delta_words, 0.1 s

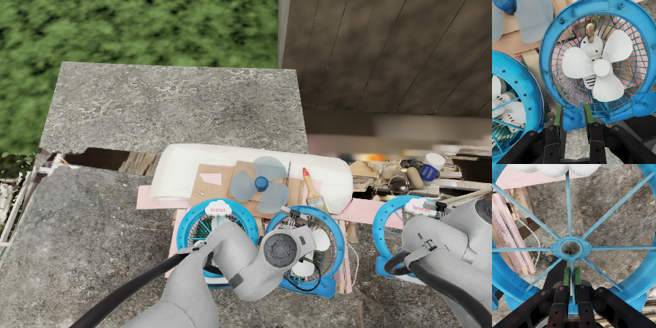R 530 985 242, 0 100 -1, 97 0 -23, 4. L 104 968 249, 11 96 26, 92 0 -39, 28. Camera 1209, 0 87 49, 100 0 0

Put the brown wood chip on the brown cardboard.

R left 1 tipaway 0 close 4 L right 22 down 13 away 23 tipnear 1 ccw 3 tipright 1 open 12
